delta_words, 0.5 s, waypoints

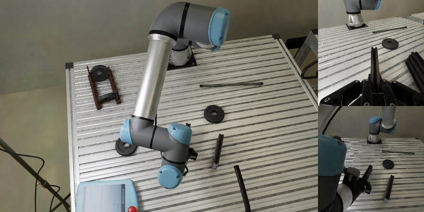R 94 1075 506, 20 70 68, 96 1 -30, 22. Camera 1126, 0 84 55, 100 0 0

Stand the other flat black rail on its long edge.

R right 1 down 14 near 2 ccw 1 close 12
